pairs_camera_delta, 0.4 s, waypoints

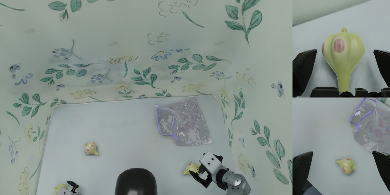R 198 250 779, -48 -11 87, 72 -62 32, 82. L -385 431 952, -77 -14 62, 47 -78 42, 78. Camera 1070, -2 -48 -88

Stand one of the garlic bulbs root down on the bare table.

R: position x=+0 y=+0 z=+0 rotation rx=+0.0 ry=+0.0 rz=-0.1 | L: position x=-15 y=+1 z=+11 rotation rx=-0.5 ry=-0.1 rz=-0.5 grip=-5
